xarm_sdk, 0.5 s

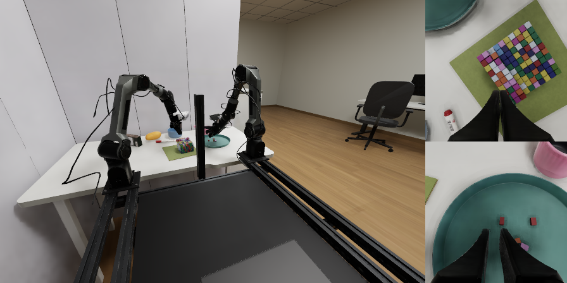R 328 -197 60, 61 26 -75, 37 -93 -2, 12. L 316 12 111, -7 -24 -97, -90 44 -4, 0. Camera -613 165 442, 85 -34 -39, -37 -93 0
right.set_servo_cartesian([328.1, -197.4, 60.3, -178.3, -41.7, 20.8])
right.set_gripper_position(99)
left.set_servo_cartesian([316.5, 11.6, 111.0, -177.5, -14.6, -116.8])
left.set_gripper_position(0)

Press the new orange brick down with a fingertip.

right.set_servo_cartesian([330.1, -204.1, 38.2, -179.4, -43.3, 18.8])
right.set_gripper_position(91)
left.set_servo_cartesian([309.1, -10.3, 100.0, -178.1, -14.8, -118.7])
